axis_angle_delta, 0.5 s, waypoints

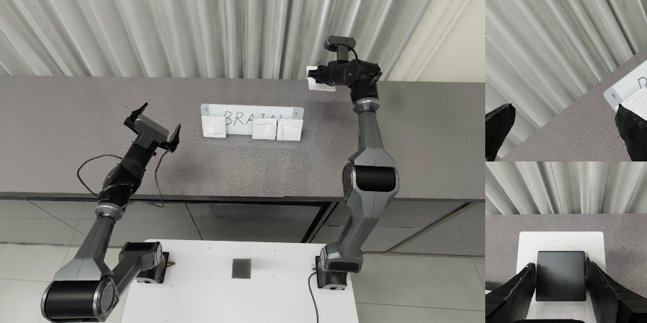R 507 -244 234, 75 18 -64, 11 -98 -15, 44. L 321 228 231, 97 -22 -5, -20 -77 -61, 97. Camera -176 -23 785, 54 3 -84, 3 -100 -1

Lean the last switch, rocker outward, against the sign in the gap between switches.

right position: -8.6 12.9 3.5; rotation: 0.96 0.27 0.04 34.7; gripper: 0.0
left position: -5.9 -12.0 -4.4; rotation: 0.31 0.03 -0.95 37.9; gripper: 9.7
